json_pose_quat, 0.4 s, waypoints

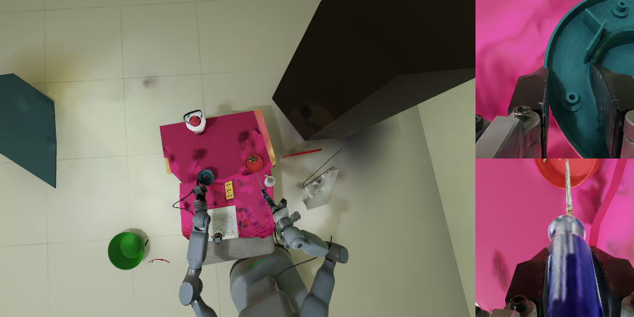R 588 -303 205, 71 5 -70, -70 -5 -72, 24. L 852 50 61, 79 -18 -59, -23 -97 -1, 23. Camera 799 -228 1154, 5 -3 -100, -46 -89 0
{"right": {"position": [0.588, -0.303, 0.205], "rotation": [0.284, -0.674, 0.628, -0.265], "gripper": 0.024}, "left": {"position": [0.852, 0.050, 0.061], "rotation": [0.049, 0.885, -0.103, 0.452], "gripper": 0.023}}

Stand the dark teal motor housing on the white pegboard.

{"right": {"position": [0.549, -0.277, 0.157], "rotation": [0.219, -0.760, 0.471, -0.391], "gripper": 0.000}, "left": {"position": [0.773, 0.082, 0.066], "rotation": [0.073, 0.879, -0.139, 0.450], "gripper": 0.000}}
